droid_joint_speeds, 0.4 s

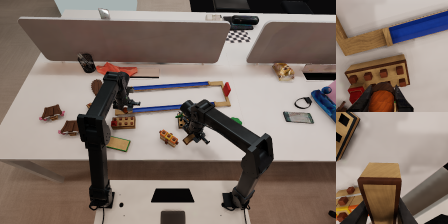R joints 37 105 88 -72 0 87, 275 -95 102, 1 2 -100, -77 -63 -2, 31. L joints -5 124 116 -80 0 -1, 422 250 102, 1 0 -100, -11 -99 0, 29. Camera -93 41 915, 53 -2 -85, 0 -100 2

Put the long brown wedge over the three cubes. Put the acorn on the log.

[0.06, 0.10, 0.23, -0.12, 0.01, -0.43, 1.00, 0.31, -0.12, -0.36, 0.20, 0.01, 0.00, 1.00]
